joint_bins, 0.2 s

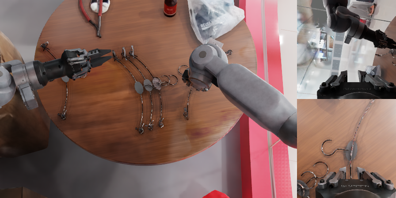R joints -2 71 -60 64 141 -20 60, 602 -88 19, 23 2 -97, -31 -95 -9, 24. L joints 6 -22 70 -84 25 -34 -33, 547 167 252, 49 -87 -8, -17 0 -99, 24. Camera 100 -13 1036, 39 6 -92, 15 -99 0

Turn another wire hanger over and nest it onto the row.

128 129 128 126 127 127 128 0 128 128 128 128 128 128 128 63
